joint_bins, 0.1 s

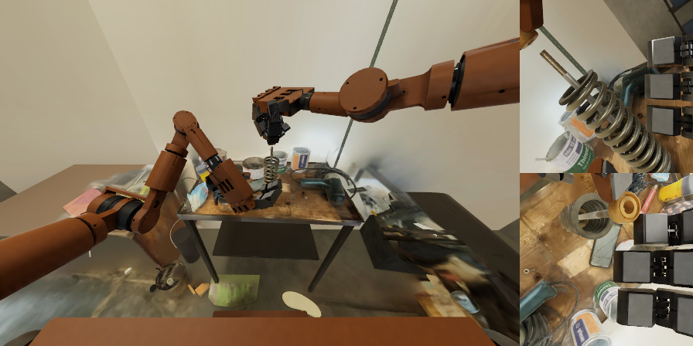R joints 56 97 -46 -81 3 17 144, 582 -42 331, -7 -15 -99, -98 17 4, 20, tips -134 -58 126, -133 -92 119, -95 -107 119, -74 -133 107. L joints -153 -95 -75 67 -71 -126 -19, 530 21 195, 89 -46 0, -46 -89 0, 60, tips -135 57 130, -153 124 129, -129 152 128, -102 175 117. Torso joints 631. Base. Head 0 36. Camera 82 1 547, 81 0 -59, 0 -100 0

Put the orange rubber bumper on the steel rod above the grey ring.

126 126 129 124 126 135 127 43 128 128 128 128 128 128 128 128 128 128 128 128 128 128 128 128 128 128 128 124 128 128 128 128 128 128 128 128 128 128 128 128 128 128 128 128 128 128
